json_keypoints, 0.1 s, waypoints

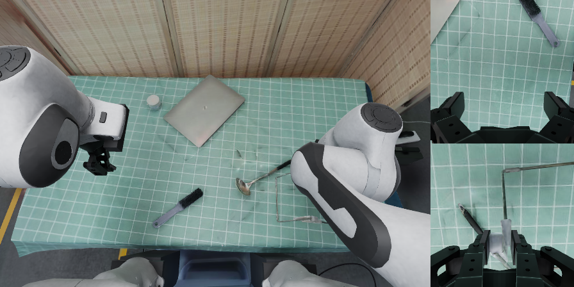R 337 -296 188, -1 0 -100, -99 12 1, 22. L 335 248 332, 3 0 -100, -100 1 -3, 85. Camera 139 -15 874, 37 2 -93, 2 -100 -1
{"right": {"points": [337.6, -296.4, 307.6, 357.7, -298.5, 187.5, 316.0, -293.7, 187.8]}, "left": {"points": [331.9, 248.2, 452.0, 282.8, 249.1, 330.6, 387.7, 247.7, 333.6]}}

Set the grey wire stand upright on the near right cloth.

{"right": {"points": [319.2, -292.9, 278.7, 328.7, -293.3, 158.7, 308.7, -291.8, 158.8]}}
